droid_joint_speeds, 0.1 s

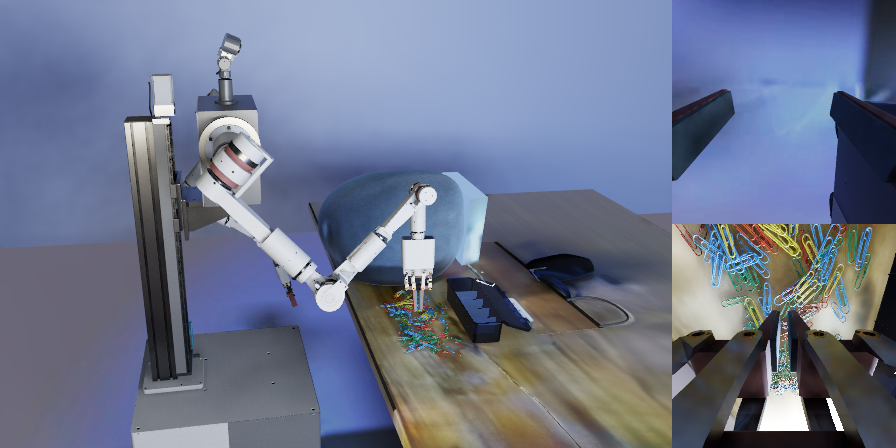R joints 136 -72 -96 -89 14 133 -78, 531 -413 50, 1 -12 -99, 98 -19 3, 7. L joints -51 -81 103 -105 8 48 -20, 284 432 -336, 30 0 -95, 1 -100 0, 78. Torso joints 476. Base. Camera 26 -1959 873, 17 92 -34, 98 -18 0

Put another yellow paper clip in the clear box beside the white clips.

[-0.06, 0.07, -0.11, -0.12, 0.07, 0.01, -0.20, 0.93, 0.00, 0.00, 0.00, 0.00, 0.00, 0.00, 0.00, 0.00, 0.000, 0.000, 0.000, 0.00]
